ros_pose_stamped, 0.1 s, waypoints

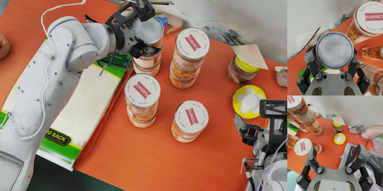R 456 -228 226, 81 16 -56, 19 -98 -1, 120. L 611 87 207, 54 -54 -64, -71 -71 0, 90. Camera 193 1 1051, 29 7 -95, 22 -98 0
right_pose: {position: {x: 0.4560, y: -0.2282, z: 0.2256}, orientation: {x: -0.880, y: -0.080, z: -0.466, w: 0.050}}
right_gripper: {position: 0.1202}
left_pose: {position: {x: 0.6108, y: 0.0873, z: 0.2074}, orientation: {x: 0.837, y: -0.346, z: 0.391, w: 0.161}}
left_gripper: {position: 0.0898}

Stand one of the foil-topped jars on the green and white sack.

left_pose: {position: {x: 0.6128, y: 0.1261, z: 0.2296}, orientation: {x: 0.836, y: -0.344, z: 0.394, w: 0.163}}
left_gripper: {position: 0.0696}
